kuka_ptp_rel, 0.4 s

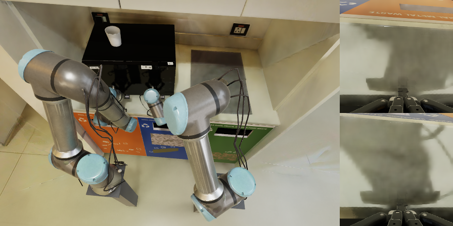R joints 124 -54 111 -180 -107 24, 535 121 21, 59 4 -81, -8 100 -1, 1. L joints 71 -67 144 -200 -77 -19, 516 333 21, 58 4 -81, -7 100 0, 0. Camera -187 -8 991, 53 2 -85, 8 -100 3

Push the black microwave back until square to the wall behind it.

R: PTP_REL {A1 0.14, A2 0.34, A3 -0.90, A4 0.79, A5 -0.27, A6 0.48}
R: GRIP(0.0)
L: PTP_REL {A1 0.96, A2 0.06, A3 -0.78, A4 0.64, A5 -0.88, A6 1.40}
L: GRIP(0.0)
